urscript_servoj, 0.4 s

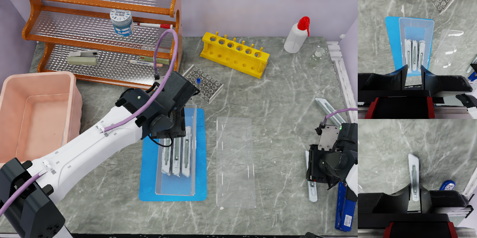R joints -18 78 37 -30 -4 -13, 222 -371 19, 32 -2 -95, -8 -100 0, 22. L joints -43 105 91 -54 -12 -42, 305 39 138, 41 -11 -91, 1 -99 12, 38. Camera 14 -5 845, 42 3 -91, 2 -100 -3
servoj([-0.3186, 1.3643, 0.6387, -0.5312, -0.0739, -0.2304]) # right
rq_move(190) # right
servoj([-0.7546, 1.8305, 1.5874, -0.9475, -0.2089, -0.7309]) # left
rq_move(143) # left

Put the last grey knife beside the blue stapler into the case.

servoj([-0.0565, 1.2519, 0.8934, -0.8791, 0.0098, 0.0161]) # right
rq_move(255) # right
servoj([-0.3825, 1.6236, 1.4817, -1.0732, -0.0403, -0.3817]) # left
rq_move(141) # left
